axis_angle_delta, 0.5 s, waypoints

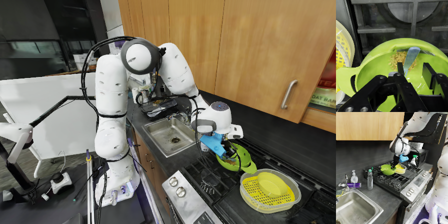R 524 -174 183, 29 0 -96, 0 100 0, 35. Camera 3 -529 763, 40 79 -46, 88 -47 -5

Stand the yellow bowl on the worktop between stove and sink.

position: -1.7 -1.4 4.9; rotation: -0.38 0.18 0.91 12.8; gripper: 8.8
